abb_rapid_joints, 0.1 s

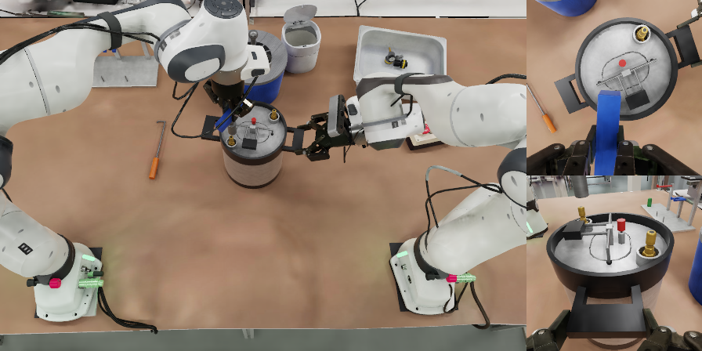R joints 41 -11 -3 -157 110 142 -141, 321 -153 190, 13 84 -53, 99 -16 0, 77. L joints -36 5 -25 -103 3 105 -28, 305 33 354, 0 0 -100, -54 -84 0, 23. Camera -288 -23 1250, 42 -2 -91, -2 -100 2
T_ROB_R: MoveAbsJ [40.9,-10.6,-3.4,-157.2,110.5,141.6,-141.3], vmax, fine, tool0;
T_ROB_R: g_MoveTo 77.3;
T_ROB_L: MoveAbsJ [-36.2,4.6,-25.2,-102.6,2.7,105.1,-28.0], vmax, fine, tool0;
T_ROB_L: g_MoveTo 23.4;

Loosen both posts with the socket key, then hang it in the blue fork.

T_ROB_R: g_MoveTo 37.6;
T_ROB_L: MoveAbsJ [-36.0,3.7,-25.3,-105.3,2.3,107.0,-25.0], vmax, fine, tool0;
T_ROB_L: g_MoveTo 0.0;
